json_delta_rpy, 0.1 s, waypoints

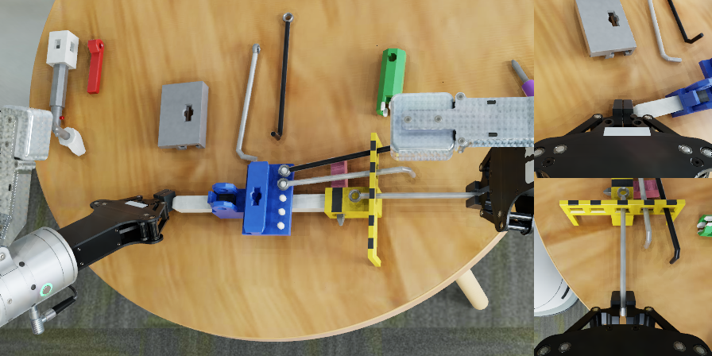R 502 -177 31, -1 51 -86, 100 3 0, 4. L 496 135 15, 58 -37 -73, -23 -93 28, 0. Camera 309 -208 715, 28 31 -91, 10 -95 -29

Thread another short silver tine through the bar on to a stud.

{"right": {"position": {"x": -0.1, "y": 11.1, "z": -2.4}, "rotation": {"roll": 0.6, "pitch": 0.0, "yaw": 0.1}, "grip": 0.00}, "left": {"position": {"x": 0.1, "y": 0.3, "z": -0.1}, "rotation": {"roll": -0.1, "pitch": -0.2, "yaw": -0.4}}}
